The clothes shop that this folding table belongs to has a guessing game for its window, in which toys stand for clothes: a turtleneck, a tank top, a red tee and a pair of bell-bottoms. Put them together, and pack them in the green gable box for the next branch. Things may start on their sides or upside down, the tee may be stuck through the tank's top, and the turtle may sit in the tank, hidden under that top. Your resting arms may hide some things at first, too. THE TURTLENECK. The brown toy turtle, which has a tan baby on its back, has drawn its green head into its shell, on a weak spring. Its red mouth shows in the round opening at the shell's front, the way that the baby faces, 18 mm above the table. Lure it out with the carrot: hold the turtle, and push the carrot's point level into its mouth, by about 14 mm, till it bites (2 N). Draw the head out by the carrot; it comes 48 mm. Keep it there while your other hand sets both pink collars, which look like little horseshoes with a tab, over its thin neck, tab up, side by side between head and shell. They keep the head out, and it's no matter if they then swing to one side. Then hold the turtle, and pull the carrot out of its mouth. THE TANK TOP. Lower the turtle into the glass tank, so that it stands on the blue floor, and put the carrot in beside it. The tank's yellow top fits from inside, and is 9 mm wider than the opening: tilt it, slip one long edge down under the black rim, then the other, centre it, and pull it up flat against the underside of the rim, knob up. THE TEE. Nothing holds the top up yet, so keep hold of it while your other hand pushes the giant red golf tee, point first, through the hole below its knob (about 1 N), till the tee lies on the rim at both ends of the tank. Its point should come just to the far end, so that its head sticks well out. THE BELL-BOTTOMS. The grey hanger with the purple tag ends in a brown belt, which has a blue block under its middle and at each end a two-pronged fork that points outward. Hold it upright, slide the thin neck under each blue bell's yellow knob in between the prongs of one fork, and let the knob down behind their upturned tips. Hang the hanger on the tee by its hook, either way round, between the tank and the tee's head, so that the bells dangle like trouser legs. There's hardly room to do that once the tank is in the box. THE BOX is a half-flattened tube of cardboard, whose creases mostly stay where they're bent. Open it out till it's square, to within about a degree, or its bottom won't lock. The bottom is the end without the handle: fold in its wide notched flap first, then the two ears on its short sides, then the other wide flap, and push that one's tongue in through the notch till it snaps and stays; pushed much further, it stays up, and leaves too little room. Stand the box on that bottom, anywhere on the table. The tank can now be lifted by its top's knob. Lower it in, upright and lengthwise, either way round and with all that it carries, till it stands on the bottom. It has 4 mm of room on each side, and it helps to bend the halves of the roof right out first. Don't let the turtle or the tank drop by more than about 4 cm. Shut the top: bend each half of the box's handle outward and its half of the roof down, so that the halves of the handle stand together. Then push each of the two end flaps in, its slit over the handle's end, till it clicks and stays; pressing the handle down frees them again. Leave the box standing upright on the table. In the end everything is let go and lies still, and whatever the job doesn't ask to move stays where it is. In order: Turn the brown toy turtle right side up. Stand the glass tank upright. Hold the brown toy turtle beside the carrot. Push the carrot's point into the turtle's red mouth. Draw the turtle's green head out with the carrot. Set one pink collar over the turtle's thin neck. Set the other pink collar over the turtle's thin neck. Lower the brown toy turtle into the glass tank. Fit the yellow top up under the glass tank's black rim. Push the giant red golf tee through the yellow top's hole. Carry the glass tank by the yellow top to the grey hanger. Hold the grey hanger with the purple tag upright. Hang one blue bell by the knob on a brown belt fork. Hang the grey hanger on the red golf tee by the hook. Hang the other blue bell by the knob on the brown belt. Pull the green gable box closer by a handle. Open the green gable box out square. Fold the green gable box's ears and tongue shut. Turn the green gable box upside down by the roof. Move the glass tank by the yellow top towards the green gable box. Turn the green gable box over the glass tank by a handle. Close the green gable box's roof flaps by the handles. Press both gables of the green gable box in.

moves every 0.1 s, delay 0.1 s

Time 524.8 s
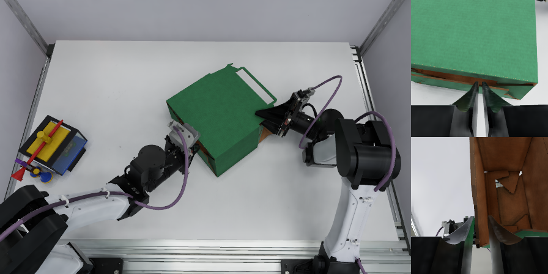C565 R537686352411501546492598482020 L490682331564529571574501433000

R537493501505510500500 L466515496483504518500
R532489498506512496479 L475513501482505518500
R526487494505514493479 L480511501481507518500
R523486489504516490487 L481506504481508518500
R522486489503518487500 L480503508482508517500
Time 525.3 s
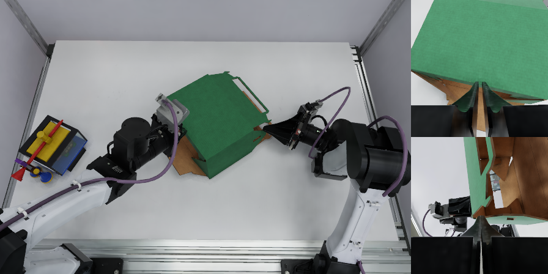C565 R542686342412506547495598479000 L484670343561538569573506432000

R521492492502520485500 L480510506480508518500
R521499493499522484500 L481518502478509519500
R520504494497524483500 L481524505477509520500
R521508495496525482500 L481525508477508521500
R522509495495524482500 L481528510477508521500
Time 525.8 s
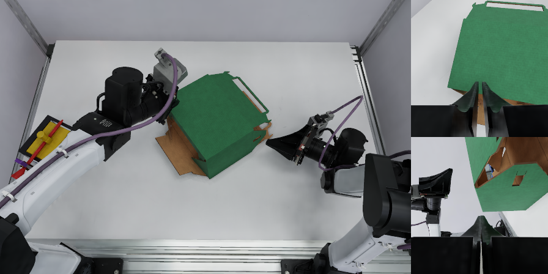C565 R542682331418517554506597478000 L480660356558550564569511429000

R521511497496524480500 L481539510477507521500
R519513498496523479500 L481548509478507522500
R518515499496523479500 L481554508478507522500
R515517501497522478500 L482557508479506522500
R515519503498521476500 L481557509480506522500
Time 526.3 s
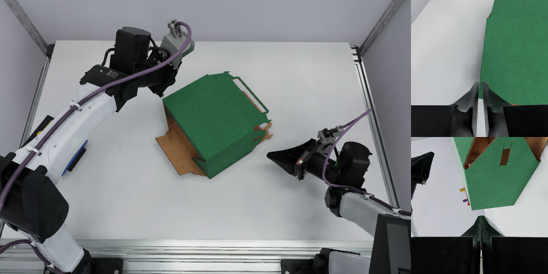C565 R542683322429532563520595474000 L477665372551565556563516424000

R516518507498521477500 L481553504482504520500
R515519510501521474500 L485554494483503517500
R513520513503521472500 L488555482484502514500
R512521515505521469500 L494551474485502511500
R513519518507522468500 L497548472487501508500
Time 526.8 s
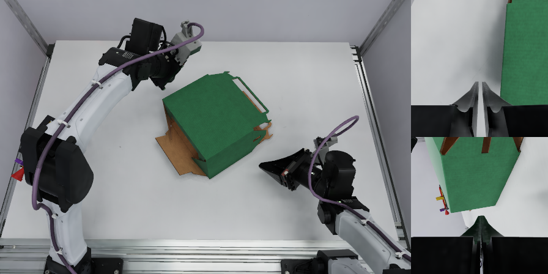C565 R535690317441548565541587473000 L475676379542575551558521421000

R516516521510523467500 L497544471487501507500
R518514522511524467500 L498540472487501506500
R519512523513525467500 L498529476489501505500
R520509524514525468500 L497526478490500504500
R520508526514526468500 L496526477489500505500
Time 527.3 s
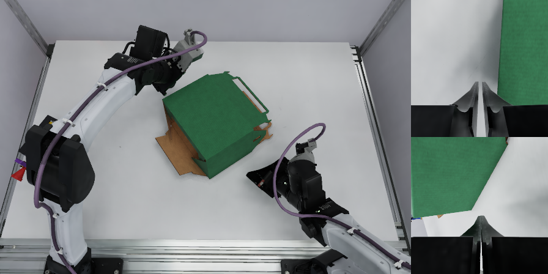C565 R529700313464562570570567477000 L475680378541576550558521421000

R520503528516526469500 L495527476488500505500
R517496531518525470500 L495527475488500505500
R513488535520524473500 L496527475488501505500
R511485539520523480500 L496527475488501505500
R512486540519522487500 L496527475488501505500
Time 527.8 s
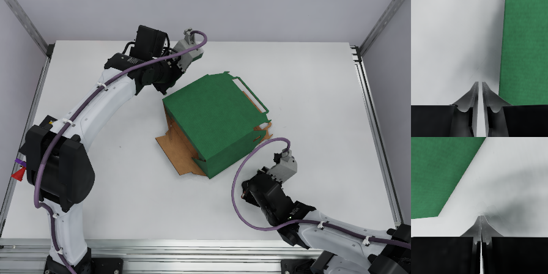C565 R526709312487565575587543478000 L475680378541576550558521421000

R513486539517520492500 L496527475488500505500
R511482537517518497500 L496527475488500505500
R510485532514516498500 L495526476488500505500
R510488529512515498500 L494524478489500504500
R510491527511514498500 L494524478489500504500
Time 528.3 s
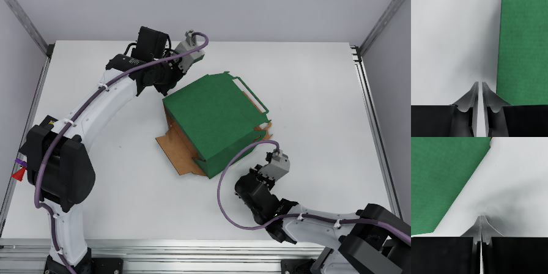C565 R526710316494560580588541476000 L476681377541577550557521421000

R511493526510514498500 L494524478489500504500
R512496523509513497500 L494523479489500504500
R513497521507513496500 L494522479489500504500
R515497518506512496500 L494522479489500504500
R516497516505512495500 L494522479489500504500
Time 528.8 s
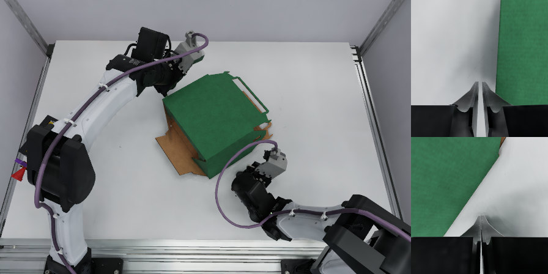C565 R524710320494556582586544476000 L475681377541577549557520421000

R517497514505511495500 L494522479489500504500
R518497514504511495500 L494522479489500504500
R518497514504511495500 L494521480490500504500
R518497514504511495500 L496517483491500503500
R518497513504511495500 L498511489494500502500
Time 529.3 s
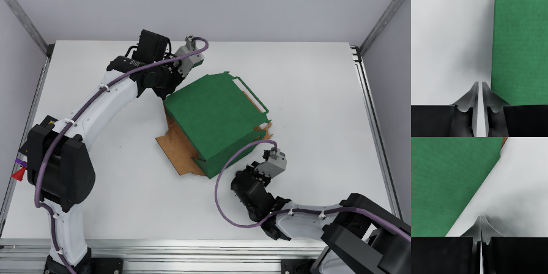C565 R524710320494556583586544476000 L474685373539581544557517419000

R518497514504511495500 L500506493497500501500
R518497514504511495500 L500505494
R518497513504511495500 L500505494
R518497514504511495500 L500504495
R518497513504511495500 L501503496
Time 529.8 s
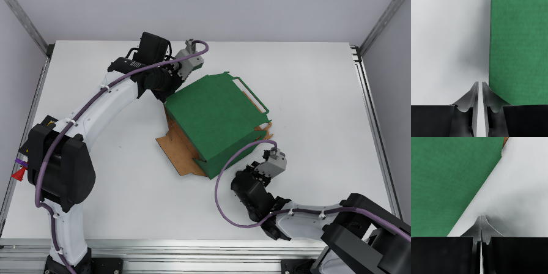C565 R524710320494556583586544476000 L474686373538582543557516419000

R518497514504511495500 L501503496
R518497513504511495500 L501503496
R518497514504511495500 L501503496
R518497514504511495500 L501503496
R518497514504511495500 L501503496
R518497513504511495500 L501503496
R518497513504511495500 L500503496
R517497512504511495500 L499502497
R516497512504510495500 L499502497
R517497512504511495500 L499501498
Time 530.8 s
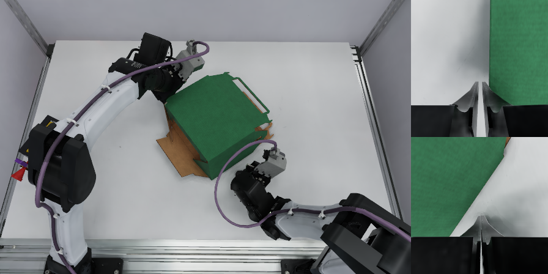C565 R523710320495556583586544475000 L474686372538582543557516419000

R517497512504511495500 L499501498
R517497512504511495500 L499501498
R517497512504511495500 L499501498
R517497512504511495500 L499501498
R517497512504510495500
R517497510504509496500
R516497508504509496500
R516497508503508496500
R516497508503508496500
R516497508503508496500
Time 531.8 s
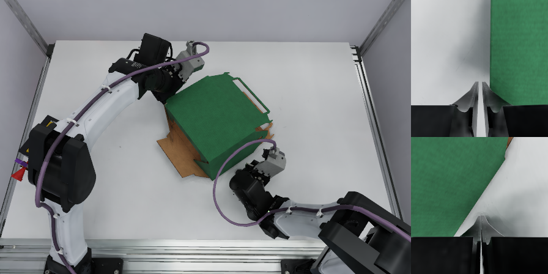C565 R524710321496556583586544475000 L474687372538582542557515419000

R516497508503508496500
R516497508504508496500
R515497508503508496500
R513497506503507496500
R510497505503506497500
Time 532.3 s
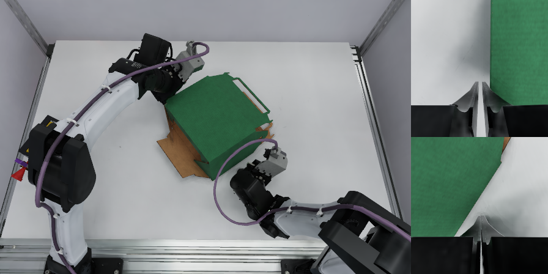C565 R525710321499555583586543473000 L474687372538582542557515419000

R510497505503506497500
R509497505503505497500
R509497505503505497500
R508497505503505497500
R508497505503505497500
R506497509503505498500 L499499503
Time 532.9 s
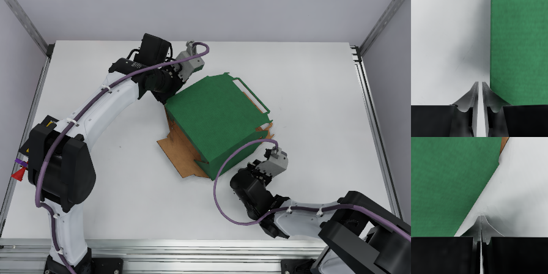C565 R526710322500555584586542472000 L474687372538582542557515419000

R505496512503504498500 L497499505
R503496516502504498500 L495499508
R502495517502503498500 L494499510
R499495517502502498500 L496498510
R497494516 L497497510
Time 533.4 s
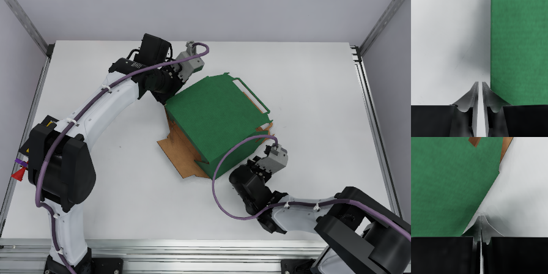C565 R526710325503555584586541469000 L474688371537583541557514419000

R499494517504501499500 L495496509501499499500
R502494519505501500500 L492495509502497499500
R504494521507501500500 L489495509502495499500
R505494523507500500500 L487495508502493499500
R504494522508500500500 L489495508502494499500
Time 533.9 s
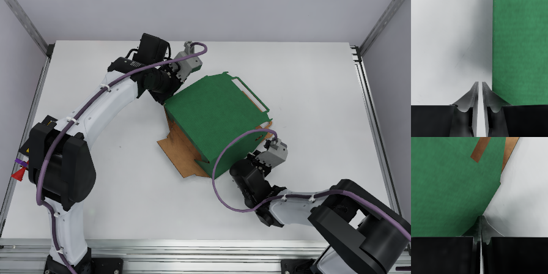C565 R527710331505552585586542469000 L472688372537584541559513420000

R504494522507499499500 L491494507503495499500
R502494521507499500500 L491492506504495499500
R501495521507499500500 L489492505504494499500
R500495520507499500500 L488490505504493499500
R499495518506498500500 L489485506505493499500
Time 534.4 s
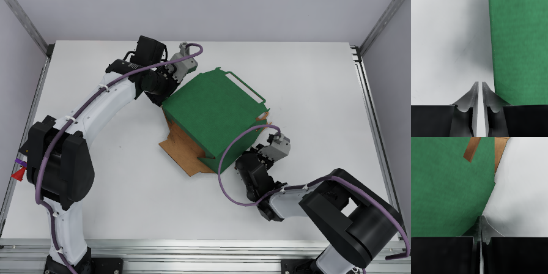C565 R530710337506547588585543471000 L468692371534585540562512423000

R498495516505498500500 L491482507506494498500
R498495511504498500500 L494480508507495498500
R498495512504499500500 L495480509507496498500
R498495512504499500500 L496480510507497498500
R499495514505499500500 L497480510507498498500
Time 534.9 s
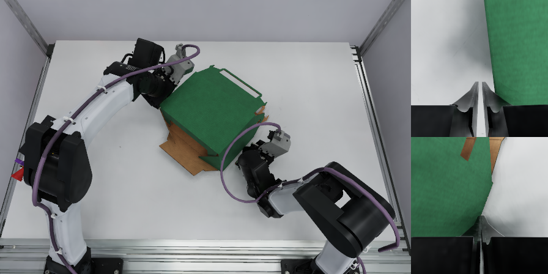C565 R530710340506544589586544473000 L467692370532586541565511425000

R498495512504499500500 L497480510507498498500
R498495509504499500500 L497480510507498498500
R497495507503499500500 L497480510507498498500
R497495506 L497480510507498498500
R497495506 L497480510507498498500
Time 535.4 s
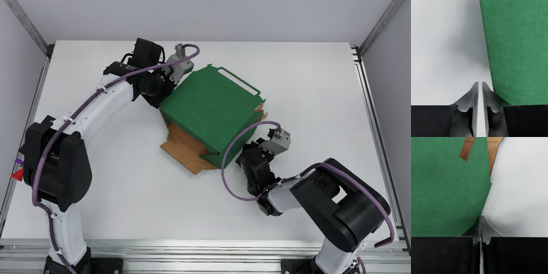C565 R530710342506543590586544474000 L467691370532585541566512425000

R497495505 L498481509507498498500
R497495506 L497486508505499499500
R497495505 L498494505503499500500
R497495505 L498501503
R497495506 L499503502
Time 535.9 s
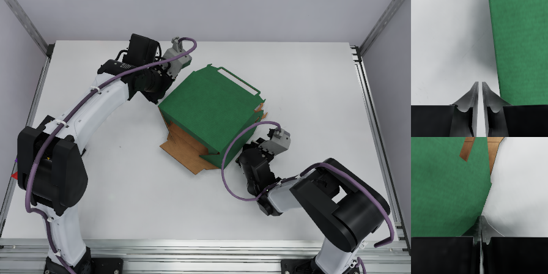C565 R530710342506543590586544474000 L467686372533582546567514427000

R497495506 L499503502
R497495505 L499503502
R497495505 L499502502
R497495505 L499503502
R497495505 L499503502
R497495505 L499502502
R497495505 L499503501
R498495505 L500503502
R498495504 L499503502
R499496503 L499503501
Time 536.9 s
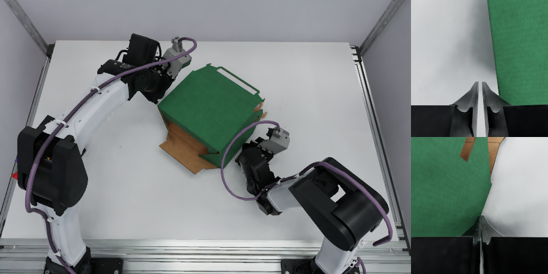C565 R530710342505542591587543475000 L466686372533582546567515427000

R499496503 L500503501
R499496503 L500503501
R499496502 L499503501
R499496502 L500503501
R499496502 L500503501
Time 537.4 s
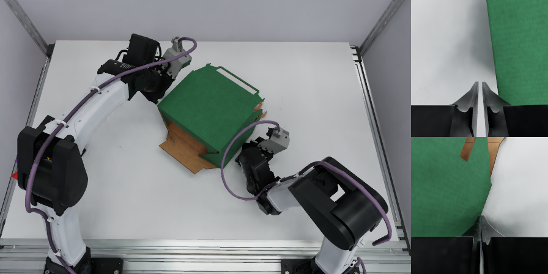C565 R530710343505542591587543475000 L466686372533582547567515427000

R499496502 L500503501
R499496502 L499503501
R499496502 L500503501
R499496502 L500503501
R498495495 L502503502500502501500
R497495488 L504503503500504501500
R494495483 L507502504500505501500
R494495479501503501500 L509502505500507501500
R492496477501504502500 L509502505500506500500
R493497478501506501500 L507504504499505500500
R500497484501506501500 L506509501497504501500
R502497485501507501500 L506509500497504501500
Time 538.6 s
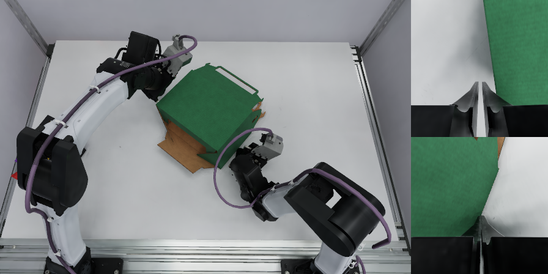C565 R524710337505541591586544476000 L467684374534581548565516426000

R503497487501506501500 L506509500497504501500
R501497486501506500500 L505511500497504501500
R502497488500505500500 L504511500497504501500
R502498488500505500500 L505511500497504501500
R501498488500505500500 L505511500497504501500
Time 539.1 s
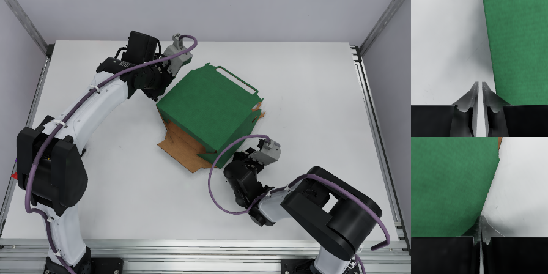C565 R523710335507541591585545473000 L467684374534581548565517426000

R499498488500505499500 L505511500497504501500
R498498488500504499500 L505511500497503501500
R500498491500503499500 L505511500497503501500
R502498493 L505511500497503501500
R503498494 L504511500497503501500
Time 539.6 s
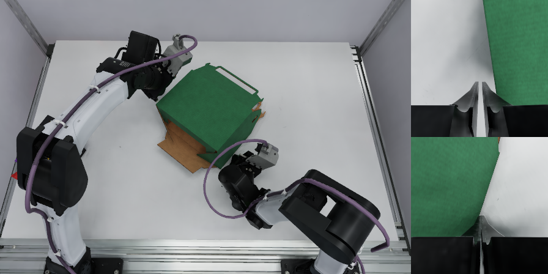C565 R521710333509540591584546472000 L467684374534581548565517426000

R503498494 L504511500497503501500
R503498494 L504510500497503500500
R503498495 L504509500497503500500
R504498497 L504509500497503500500
R504498499 L504509500497503501500
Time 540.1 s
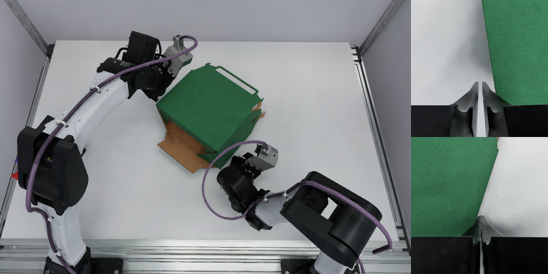C565 R521710331510541591585544471000 L467685374534581547565516425000

R504498500 L504509500497503501500
R503498500 L504509500497503501500
R503498500 L503509500497502501500
R503498500 L503509500497502501500
R503498500 L503509500497502501500
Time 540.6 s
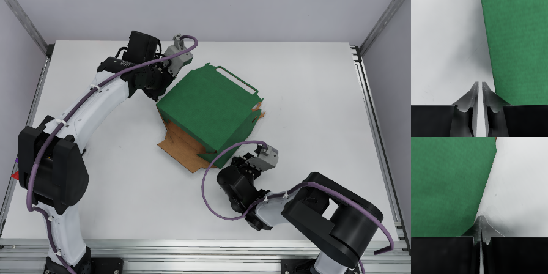C565 R522710331510541590585544470000 L467685374534581547564516425000

R503498501 L503509500497502501500
R502498501 L503509500497502501500
R502498500 L503509500498502500500
R502498500 L503509500498502500500
R502498500 L503509500498502500500
R502498501 L504509500498502500500
R502498501 L504509500498502501500
R502498500 L504509499498502500500
R502498500 L503509500498502500500
R502498501 L503509500498502500500
R502498501 L503509500498502501500
R502498500 L504509499498502500500
R502498501 L503509500498502500500
R502498501 L503509500498502500500
R502498501 L503509500498502501500
R501498501 L504509499498502500500
R501498501 L503509500498502500500
R501498500 L503509500498502500500
R501498501 L503509500498502501500
R501498501 L504509499498502500500
R501498501 L503509500498502500500
R501498501 L503509500498502500500
R501498501 L503509500498502500500
R501498501 L504509499498502501500
L504509499498502501500
L503509500498502500500
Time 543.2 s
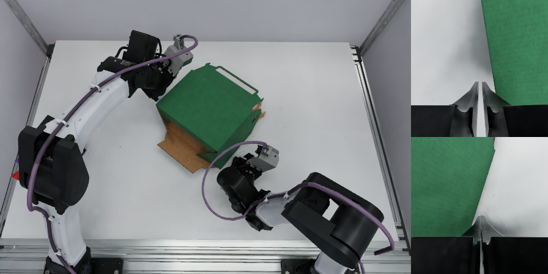C565 R522710331511541590585544470000 L467685374534581547564516425000

L503509500498502500500
R500498501 L503509500498502501500
L503509500498502501500
R500498501 L502508500
R499499501 L502507500
R499499501 L502507500
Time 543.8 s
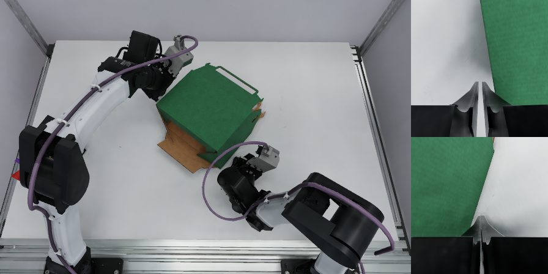C565 R522710331511541591585544470000 L467685374534582546564516425000

R499499501 L502507500
R499498502500500500535 L502507500
R499498502500500500535 L502507500
R500499501500500500529 L502507500
R501506499498500498500 L502506500
R501506498498500498500 L502503500
R501506499498500498500 L502499500
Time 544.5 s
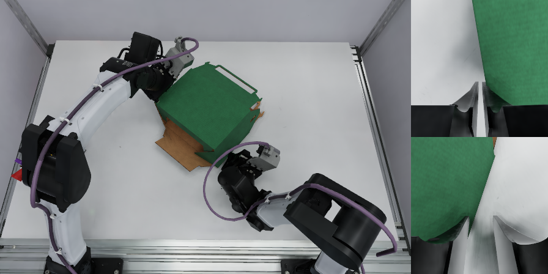C565 R522708332510539591583547471034 L467687374534583545563515424000

R502506499498500498500 L502497500
R502506499498500498500 L501498499
R502506499498500498500
R501506499498500498500
R501506499498500498500
R501506499498500498500
R501506499498500498500
R501506499498500498500
R501506499498500498500
R501506499498500498500
R501506499498500498500
R501506499
R501506499
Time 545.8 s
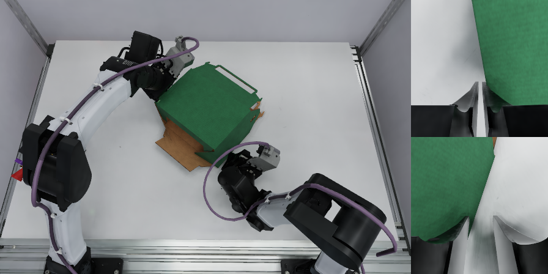C565 R522708332511539591583547470034 L468687374535582545563515424000

R501505499
R500505498
R500506498
R500506498498499498535
R500506498498499498535
R501507497497499498526
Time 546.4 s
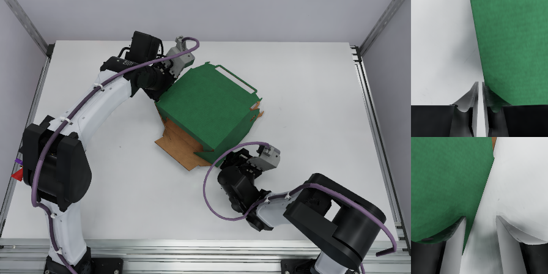C565 R522706333512536593582549470065 L468687374534582545563516424000

R501513494494498497500
R501513494494497497500
R501513494494497496500
R501513494494497497500
R500513494494497497500
R500513493494497497500
R500513493494497496500
R500513493494497497500
R501513494494497497500
R501513494494497496500
R501513494494497497500
R500513493494497497500
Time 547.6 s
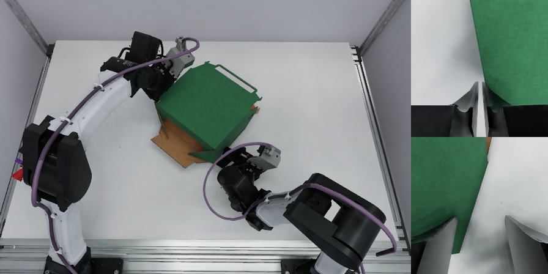C565 R522706333512536593582549470067 L468687374534582545563516424000

R500513494494497497500
R500513493494497497500
R500513494494497497500
R500513494494497497500
R500513494494497497500
R500513493494497497506
R500513493494497497506
R500513494494497497505
R500514493494497497500
R500514493494497497500
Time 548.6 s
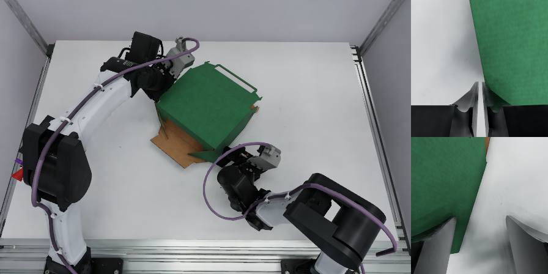C565 R522705333513536593582549470070 L468687374534583545563515424000

R500514493494496497500
R501514494494497497500
R501514494494497497500
R500514493494496497500
R500514493494496497500
R499514493494496497500
R499514493494496497500
R499514493494496497500
R500514493494497497500
R500514493494497497500
R500514493494496497500
R501514494494497497500
R500514493494497497500
R500514493494496497500
R506509488494496497469 L492496505
R513504483494497497469 L483493509
R519497476494496498476 L473487516
R521486475497497500500 L465479524504500500500
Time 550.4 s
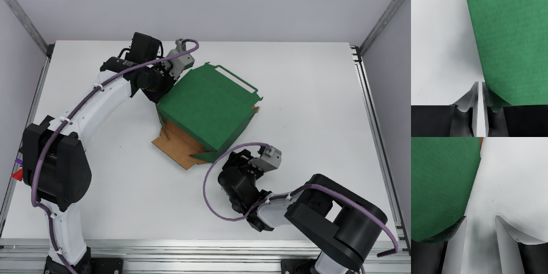C565 R525708330514540591585543468039 L467688371536584540562510422000

R519481482499497505500 L470464521507499500500
R513477492501496510500 L480458512508500501500
R510478498502496513500 L491455500507501501500
R508479505501495516500 L499451488509501499500
R503479509502493518500 L502450481513499497500
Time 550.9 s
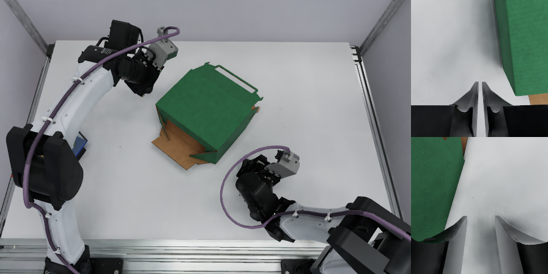C565 R535702325510544589581548467039 L459676371537583543565510425000

R499479513502491520500 L504455474514498496500
R497479513503490520500 L505475471513497494500
R493476514504489522500 L507490476514495493500
R491471516506489523500 L506503478514494492500
R488471513507490520500 L506501492513495494500
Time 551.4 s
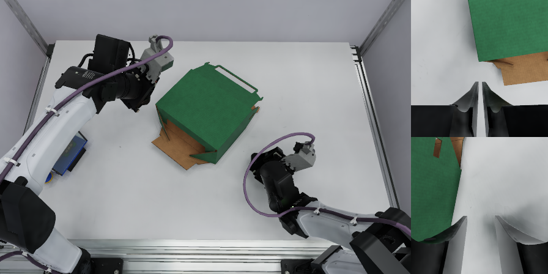C565 R539701329499550587573560466039 L461672350542578547567509426000

R487469514508490520500 L507495496516494493500
R487467515509490521500 L507491497518493491500
R491464518510490524500 L506497485517493491500
R491463517511492521500 L504493493515493493500
R488460518511491522500 L506490496516493491500
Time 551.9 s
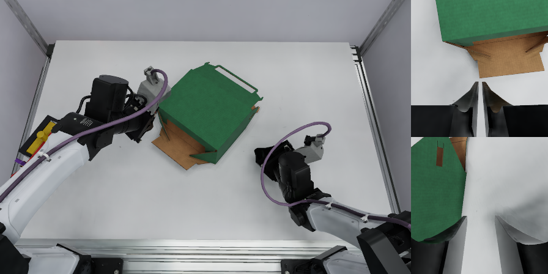C565 R541700332489552585564569466039 L463675337547571553569507428000

R487459518511490522500 L506492496516492490500
R489456521512491524500 L505500484515492489500
R491456522513493520500 L505495492513493491500
R488454523514492520500 L506493495514493490500
R488452526514491521500 L506496496514492489500
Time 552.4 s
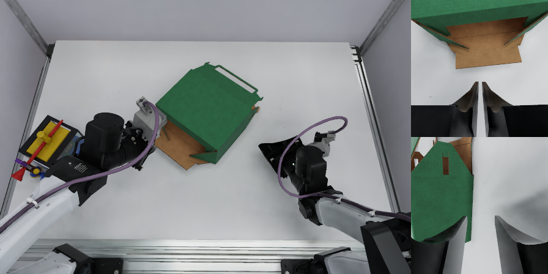C565 R542698334477552582552578466039 L466677325553561559572505431000

R492450529514491523500 L506506486513492488500
R492453525515492519500 L504501493512493490500
R491454524515490518500 L504503503512492491500
R491455524515489518500 L504508510512492491500
R495454528515488520500 L504522505511492492500
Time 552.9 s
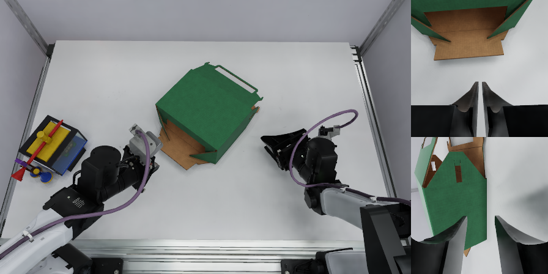C565 R543695339465547581537586466039 L467685315558552563574500432000

R496455525516491516500 L503515507510493494500
R496457525517488517500 L506511513512493493500
R497459527517485518500 L509509519513493492500
R499461528517485517500 L508514518512493493500
R504465532518482518500 L511513520511494495500
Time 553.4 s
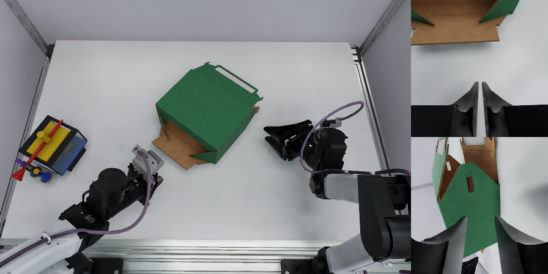C565 R547694348451539578519592466039 L468703308559552562574496433000

R502466531520478519500 L517501529513494494500
R505471535521474520500 L522493535514494493500
R508474534521474520500 L522493535513494494500
R507473528521473518500 L517485532513493494500
R505472522521473516500 L514478531514493493500
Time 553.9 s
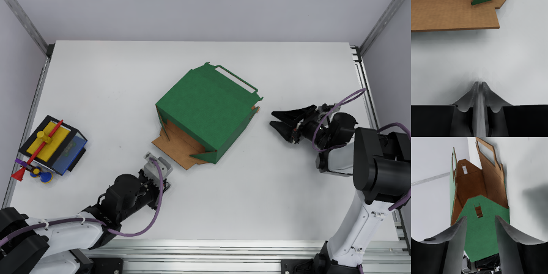C565 R552697364430519568500596474039 L473709311559551563574497433000

R502471512519477512500 L509476528513494494500
R496472508517481509500 L506479526511494495500
R492473504515484506500 L504483523510494497500
R490475506515486504500 L503485522509494498500
R492477503514489502500 L503485522508494498500
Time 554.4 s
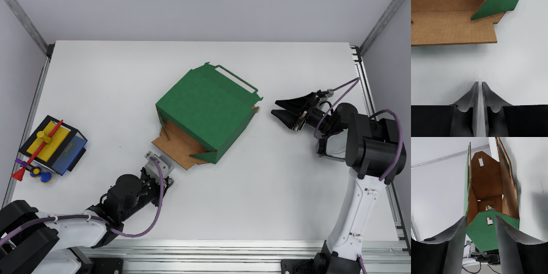C565 R553696371419504559490597479039 L474707312560547565574497433000

R490479500513492500500 L503486521508495498500
R488480498512493499500 L503486521508495498500
R485481499512494498500 L503486521508495498500
R485481501512495498500 L503486521508495498500
R486483502512495498500 L503486521508495498500
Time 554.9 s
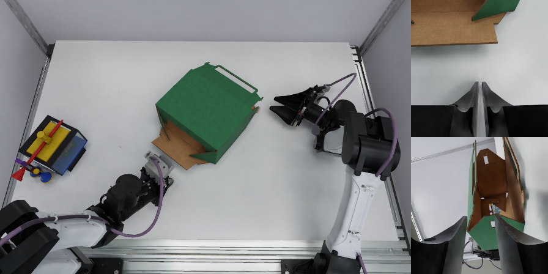C565 R551695372417502556489597480039 L475707313560547565575497434000

R488484502511496498500 L503487520508495498500
R491484501511496498500 L502487518507495498500
R494485500510497498500 L502488517507496499500
R495485500510497498500 L502488517507496499500
R496485500510498498500 L502488516507496499500
